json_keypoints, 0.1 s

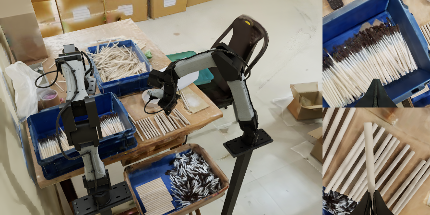R 292 -77 68, 7 3 -100, 58 -81 1, 5. L 314 268 271, 36 -17 -91, -43 -90 0, 0. Camera -587 363 981, 68 -31 -67, -42 -91 0
{"right": {"points": [283.3, -80.8, 187.5, 284.6, -66.4, 67.8, 299.3, -87.0, 68.1]}, "left": {"points": [270.4, 288.8, 381.1, 309.9, 259.0, 271.3, 318.5, 277.1, 271.3]}}

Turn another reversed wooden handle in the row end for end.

{"right": {"points": [289.3, -46.9, 177.8, 291.2, -32.2, 58.3, 297.5, -51.2, 57.7]}, "left": {"points": [270.3, 288.5, 381.2, 309.7, 258.8, 271.3, 318.3, 276.9, 271.3]}}
